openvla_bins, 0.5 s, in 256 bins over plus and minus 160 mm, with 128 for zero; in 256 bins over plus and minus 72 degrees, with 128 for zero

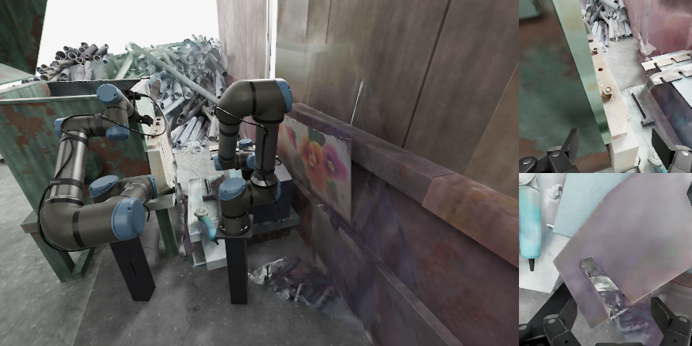R -53 114 1344, 6 85 52, 84 -33 44, 88. L -583 -239 1135, -12 13 98, 99 6 11, 87. Camera 742, 0 -88 -48

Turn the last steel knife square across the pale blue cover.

121 129 130 129 129 129 255 128 128 128 128 128 128 254
